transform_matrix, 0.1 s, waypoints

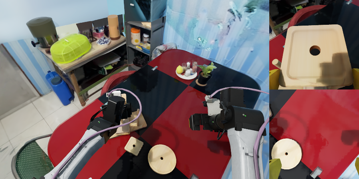R 273 -275 299, 46 2 -89, -1 -100 -2, 94. L 393 120 264, 85 4 -53, 7 -100 3, 85. Camera -49 4 852, 69 4 -72, 2 -100 -3
right matrix: 0.889 -0.009 0.457 0.273 -0.019 -1.000 0.017 -0.275 0.457 -0.024 -0.889 0.299; gripper: 0.094
left matrix: 0.525 0.067 0.848 0.393 0.065 -0.997 0.039 0.120 0.848 0.035 -0.528 0.264; gripper: 0.085

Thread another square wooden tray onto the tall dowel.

left matrix: 0.560 0.068 0.825 0.393 0.051 -0.998 0.047 0.120 0.827 0.016 -0.563 0.245; gripper: 0.044
